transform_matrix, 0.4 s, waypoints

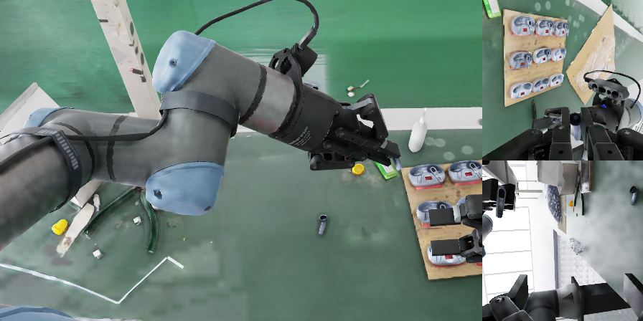R 347 -169 151, 2 98 -20, -1 -20 -98, 87. L 431 -113 220, 0 -81 -59, 18 -58 79, 13. Camera -1 2 879, 54 10 -84, 5 -100 -9
right matrix: 1.000 -0.007 0.016 0.347 -0.017 -0.203 0.979 -0.169 -0.004 -0.979 -0.203 0.151; gripper: 0.087
left matrix: 0.984 0.177 -0.005 0.431 0.101 -0.583 -0.806 -0.113 -0.145 0.793 -0.592 0.220; gripper: 0.013

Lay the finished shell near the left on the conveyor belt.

right matrix: 1.000 -0.006 0.014 0.346 -0.015 -0.201 0.979 -0.169 -0.003 -0.979 -0.201 0.150; gripper: 0.088
left matrix: 0.984 0.175 0.021 0.488 0.138 -0.690 -0.710 -0.106 -0.110 0.702 -0.704 0.190; gripper: 0.000
